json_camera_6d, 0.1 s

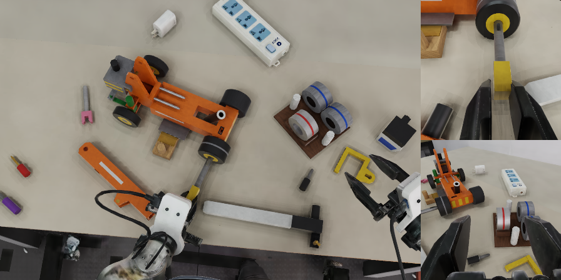R 243 47 802, -60 -67 44, 79 -58 19, 48. L -35 106 917, 37 -58 73, 90 41 -13, 14. Camera 935, 0 -32 -95
{"right": {"position": [0.243, 0.047, 0.802], "rotation": [-0.122, -0.463, -0.878, 0.794, -0.576, 0.194], "gripper": 0.048}, "left": {"position": [-0.035, 0.106, 0.917], "rotation": [0.221, -0.707, -0.671, 0.904, 0.406, -0.131], "gripper": 0.014}}

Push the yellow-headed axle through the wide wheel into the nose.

{"right": {"position": [0.243, 0.047, 0.802], "rotation": [-0.122, -0.462, -0.878, 0.794, -0.576, 0.193], "gripper": 0.048}, "left": {"position": [-0.031, 0.094, 0.923], "rotation": [0.219, -0.713, -0.666, 0.906, 0.403, -0.134], "gripper": 0.000}}
